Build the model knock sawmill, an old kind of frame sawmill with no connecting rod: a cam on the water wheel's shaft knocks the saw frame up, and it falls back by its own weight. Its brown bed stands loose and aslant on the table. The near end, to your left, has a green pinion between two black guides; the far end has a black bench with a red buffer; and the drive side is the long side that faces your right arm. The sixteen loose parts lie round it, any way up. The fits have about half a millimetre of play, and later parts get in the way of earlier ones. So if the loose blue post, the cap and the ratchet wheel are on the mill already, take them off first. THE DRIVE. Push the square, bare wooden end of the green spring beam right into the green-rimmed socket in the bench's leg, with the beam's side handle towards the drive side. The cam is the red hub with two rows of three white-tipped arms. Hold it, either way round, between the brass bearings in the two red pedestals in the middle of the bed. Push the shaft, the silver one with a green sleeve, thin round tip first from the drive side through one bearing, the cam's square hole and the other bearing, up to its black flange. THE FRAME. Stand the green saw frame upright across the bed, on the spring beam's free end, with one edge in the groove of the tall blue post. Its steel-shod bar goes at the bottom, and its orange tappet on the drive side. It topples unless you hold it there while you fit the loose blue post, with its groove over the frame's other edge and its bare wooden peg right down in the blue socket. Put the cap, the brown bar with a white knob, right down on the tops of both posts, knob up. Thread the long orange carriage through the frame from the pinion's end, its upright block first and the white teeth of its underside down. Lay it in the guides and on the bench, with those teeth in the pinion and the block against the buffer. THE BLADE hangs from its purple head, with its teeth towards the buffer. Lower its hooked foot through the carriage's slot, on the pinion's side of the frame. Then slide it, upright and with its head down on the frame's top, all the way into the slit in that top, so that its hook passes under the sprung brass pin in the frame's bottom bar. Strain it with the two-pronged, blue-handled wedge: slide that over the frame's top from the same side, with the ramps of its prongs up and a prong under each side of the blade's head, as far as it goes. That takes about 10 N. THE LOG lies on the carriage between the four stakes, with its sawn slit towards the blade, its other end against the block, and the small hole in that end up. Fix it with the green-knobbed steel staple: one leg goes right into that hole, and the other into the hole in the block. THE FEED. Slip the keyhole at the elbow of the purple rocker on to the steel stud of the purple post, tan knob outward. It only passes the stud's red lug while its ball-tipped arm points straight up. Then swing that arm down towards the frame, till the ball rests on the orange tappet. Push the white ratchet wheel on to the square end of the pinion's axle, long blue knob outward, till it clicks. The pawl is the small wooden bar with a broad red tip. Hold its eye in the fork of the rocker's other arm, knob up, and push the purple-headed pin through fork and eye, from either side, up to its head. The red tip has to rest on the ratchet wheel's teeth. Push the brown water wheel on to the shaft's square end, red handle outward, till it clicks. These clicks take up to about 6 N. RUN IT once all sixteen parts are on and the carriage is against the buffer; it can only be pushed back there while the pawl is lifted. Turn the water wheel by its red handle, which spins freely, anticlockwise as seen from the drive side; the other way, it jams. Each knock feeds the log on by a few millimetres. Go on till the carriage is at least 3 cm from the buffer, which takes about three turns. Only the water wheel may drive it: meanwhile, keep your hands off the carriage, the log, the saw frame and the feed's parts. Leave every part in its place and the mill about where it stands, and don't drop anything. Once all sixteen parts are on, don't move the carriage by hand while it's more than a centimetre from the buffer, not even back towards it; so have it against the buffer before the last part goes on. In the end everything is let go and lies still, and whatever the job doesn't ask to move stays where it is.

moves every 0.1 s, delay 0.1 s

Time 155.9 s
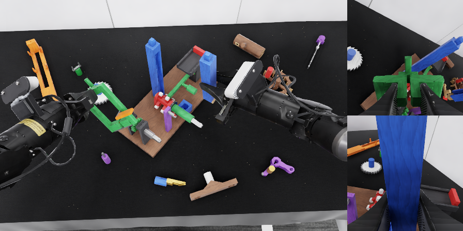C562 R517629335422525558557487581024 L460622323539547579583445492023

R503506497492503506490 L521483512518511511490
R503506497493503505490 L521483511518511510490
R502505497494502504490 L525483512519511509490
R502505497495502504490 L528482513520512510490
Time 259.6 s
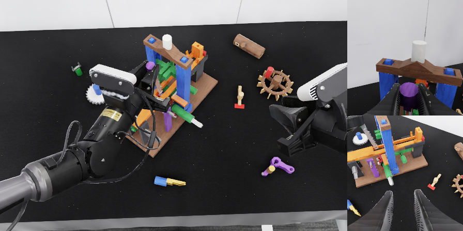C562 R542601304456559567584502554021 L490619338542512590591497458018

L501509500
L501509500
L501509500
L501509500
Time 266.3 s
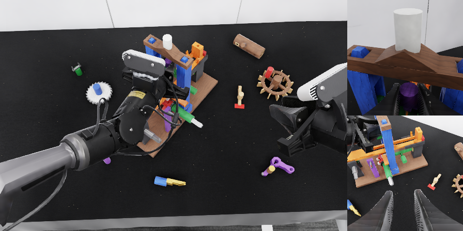C562 R542601304456559567584502554021 L498629349538528588591502459018

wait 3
L501500500500500500514
R500500499 L501499499500500500510
L499498495500500500506
L496495492
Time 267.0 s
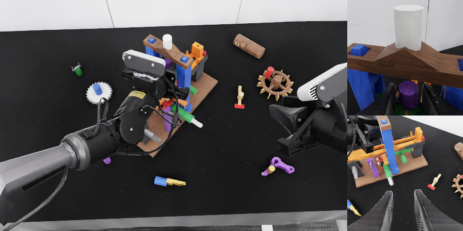C562 R542601304456559567584502554021 L498630349538529588592501460027

R493506501499497498513 L495492488
R486513503498493497513 L495488485
R477522504497489495506 L494487483
R470528505497486494500 L493486482
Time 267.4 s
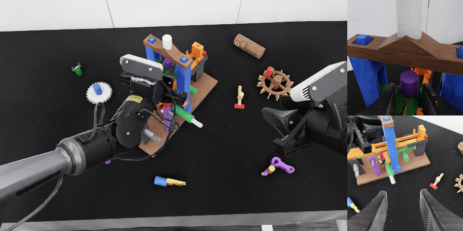C562 R539604304455562564582501558034 L497631345538531587591502459027

R475522503498489496500 L494487487
R475523502498489496500 L493484486503500498500
R473526501497488496500 L492482484503501498500
R471529500497487496500 L491481481503501498500
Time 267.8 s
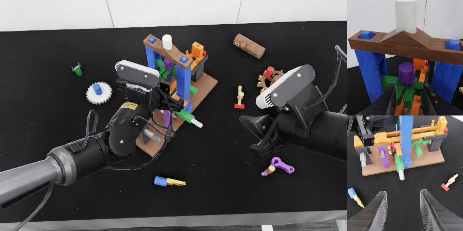C562 R531612305451568555574499568034 L495629341539531587591501459027

R470533498496486495500 L497477485502504496500
R470535496497486495500 L503474488501507494500
R470534495497486495500 L508471491501509493500
R472534493497486496500 L507467489500512493500
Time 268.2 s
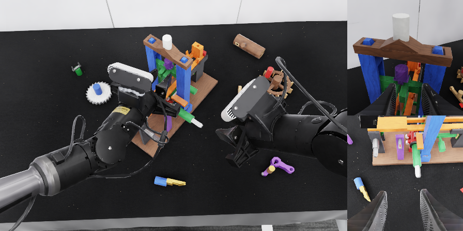C562 R521624304449575543562498578034 L496624336546530584588497453027

R473535491497486496500 L506461487500513493500
R474536490497486496500 L505459485499514493500
R476537488497486495500 L497461479498514496500
R477538487497487495500 L489464473497513499500
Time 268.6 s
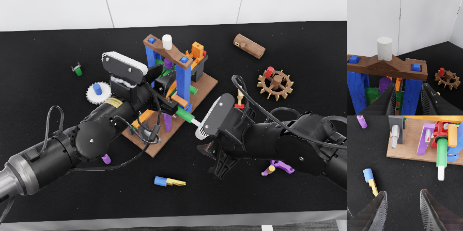C562 R513636301448579531549499587034 L498615332560529575580490440027

R479538485497487495500 L483466469496512501500
R483536483497487495500 L476472469495508504500
R487534480497487495500 L469478471495504507500
R489532479498487495500 L465483474495501508500
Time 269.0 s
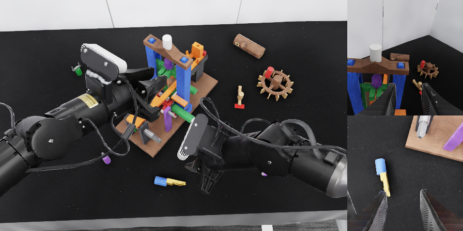C562 R508648295450584520536500593034 L491608322566537565573488432027

R489530483498489496500 L461487476495498508500
R489528488499492497500 L459489478495496508500
R489526492499494498500 L459491480495494508500
R489523496500497499500 L458492482496492509500
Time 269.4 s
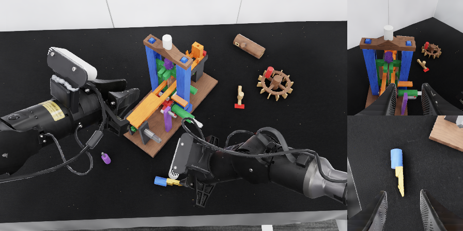C562 R504658290452587512526500597034 L479606314560550563576490435027

R490520499 L459493483496491508500
R491517501 L461493485497491507500
R495511500 L474493491499494504500
R498506499 L479493492500494502500
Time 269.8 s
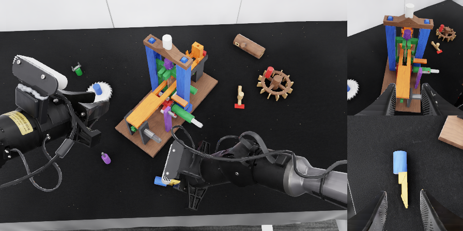C562 R501663290452587512525500597034 L467606309549560563581494442027

R500503498 L480492493500494502500
R500502498 L479492493501494502500
R500502498 L481492494501495502500
R500501498 L485491496502496501500
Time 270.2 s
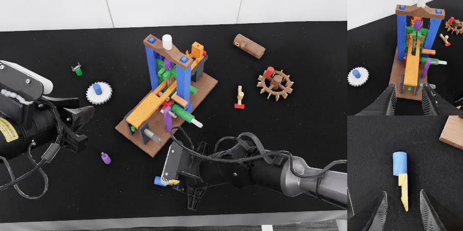C562 R501664290452587512525500597034 L461607306543563564585496447027

L488491496502496500500
L489491496502496500500
L489491497502496500500
L489491497502497500500
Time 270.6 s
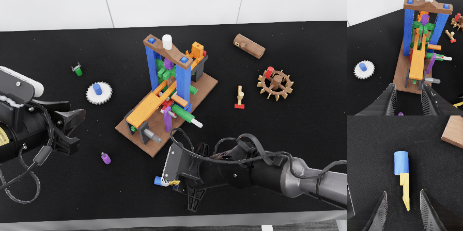C562 R501664290452587512524500597034 L458607305540565564587496450027

L490491496503497500500
L492491497503498500500
L495491498503498499500
L497492499503499499500
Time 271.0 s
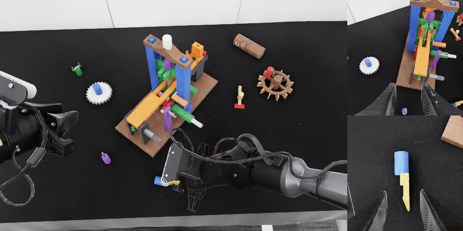C562 R501664290452587512524500597034 L456607304538566565588497452027

L498491500504499499500
L498491500504499499500
L499491499503500498500
L500492499503500498500
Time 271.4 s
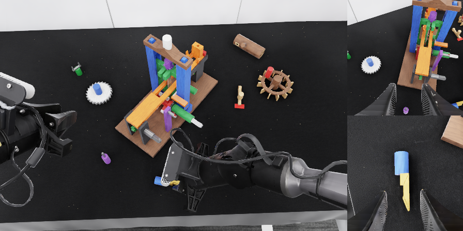C562 R501664290452587512524500597034 L455606304537565566588497453027

L500494500
L501496501
L501497501
L500498501
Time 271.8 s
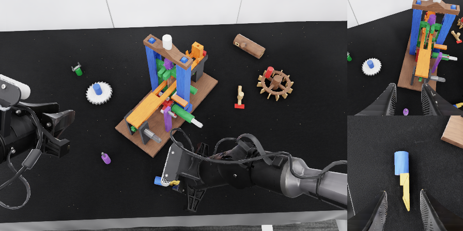C562 R501664290452587512524500597034 L455605304538564567588497453027

hold
hold
hold
hold
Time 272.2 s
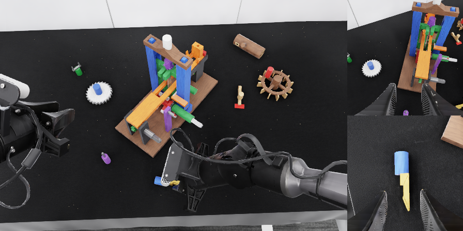C562 R501664290452587512524500597034 L455605304538564567588497453027

R496507502
R493512502
R492515503501499500500
R494511502
R495510502
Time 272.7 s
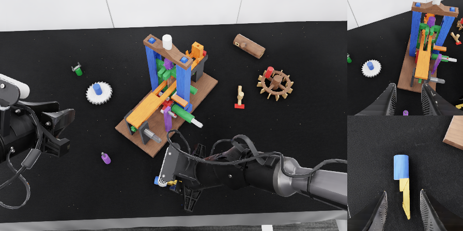C562 R499667290452587512524500597034 L455605304538563567588497453027

R496510501
R496510501
R496510501
R497508501
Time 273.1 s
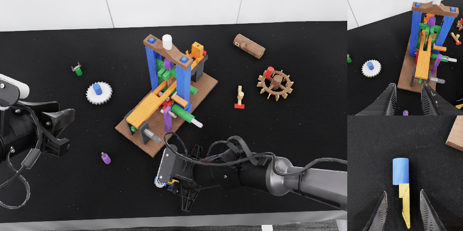C562 R498669291451587513524500597034 L455604304538563567588497453027

R497508501
R497508501
R497507501
R498504501
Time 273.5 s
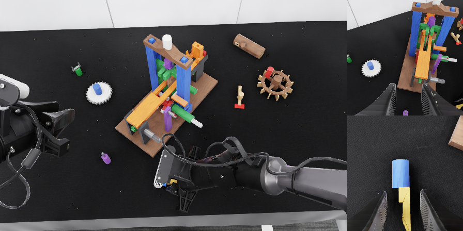C562 R497671291452587512524500597034 L455604304538563567588497453027

R499503501
R499502501
R499502501
R499502501
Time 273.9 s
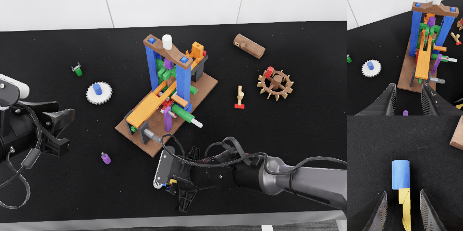C562 R497672291452587512524500597034 L455604304538563567588497453027

hold
hold
hold
hold
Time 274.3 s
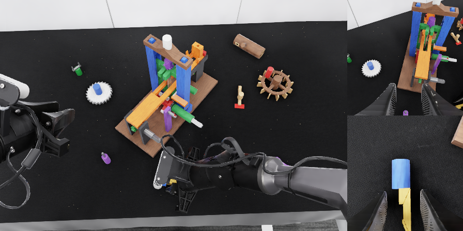C562 R497672291452587512524500597034 L455604304538563567588497453027

R499499501500500500466
R499499500500500500466
R500500500500500500482
R500500500500500500490
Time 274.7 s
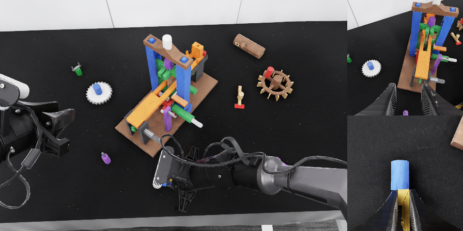C562 R497672291452587512524499597011 L455604304538563567588497453027

R500500500500500500490
R500500500500500500490
R500495500 L501504499500503503506
R500489500 L502507498500506505506
R500480499 L504512496500510508500
R501472498 L505515494500513510500
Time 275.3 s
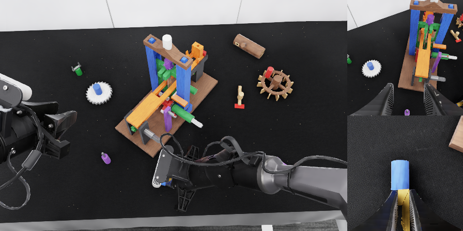C562 R496670292452587512524499597011 L456606304539565566586501448032

R499477497494500501490 L506519493500516512500
R497486496489501502490 L506521492500518514500
R492486494483501504490 L507523490500520514500
R488484493480500506490 L507523489499520514500
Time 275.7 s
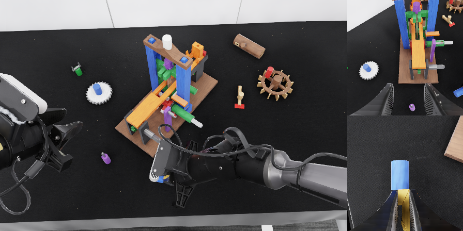C562 R495664291450587505525508596011 L457611301542568560573513433032

R484476492479498509490 L507522489500521513500
R482470491479496512490 L507521488500521512500
R481464491480495514490 L507522488500522511500
R481461492482494516490 L508522488500523511500
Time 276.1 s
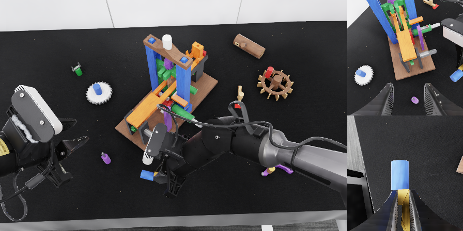C562 R488655291441579487522532592011 L459616298546572552554524419032

R485462493485493515490 L508521488501523510500
R487465494488493514490 L509520488501523510500
R491471495490494512490 L509519487502523509500
R493475495492495510490 L509519487502523508500
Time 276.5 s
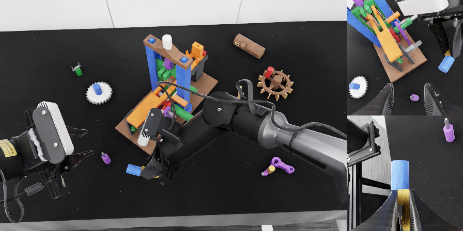C562 R484644290431567473511547587011 L462621295549575543529533410032

R497484495495496507490 L508518487502524507500
R499491496497497504490 L508517486502524506500
R501495496498498502490 L508515485503524505500
R501496497 L507513484504524504500
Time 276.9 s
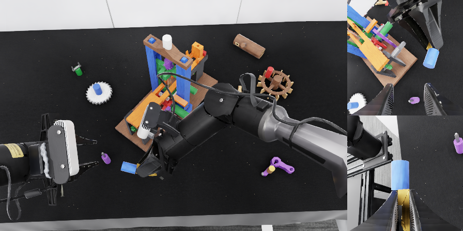C562 R483641290428563470508551586011 L464625292554577535502540408032

R501496497 L504508484504524503500
R501496497 L502505483504523502500
R501497497 L507508487503519501500
R500498498 L511512490502515501500
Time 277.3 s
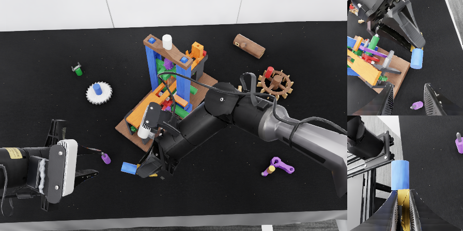C562 R483640290428562468507552585011 L465626289558576529482547413032

L512514494500511500500
L509511497499507500500
L508509499498504500500
L508508499
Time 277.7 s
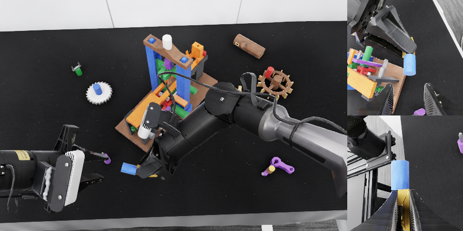C562 R483640289428561468506552585011 L467629288560576525473549417032

L509509500
L508510500
L508511500
L507510499
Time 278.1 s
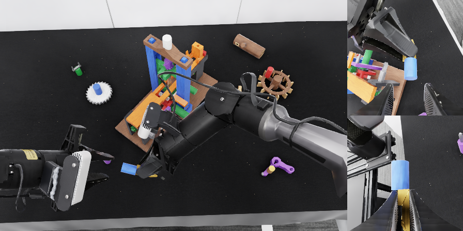C562 R483640289428561468506552585011 L470631289561575524472549418032

L505508499
L503506498
L502505498
L502504497
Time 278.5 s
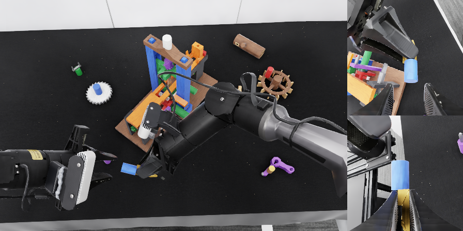C562 R483640289428561468506552585011 L470632289561575524472549418032

L502504497
L502504497
L502503498
L501502498
L500502498
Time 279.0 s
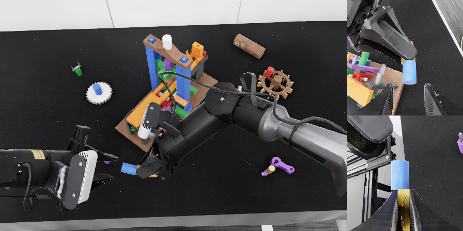C562 R483640289428561468506552585011 L471633289561576523472548417032

hold
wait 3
L505505501500501501500
L510510503499501502500
L511512504
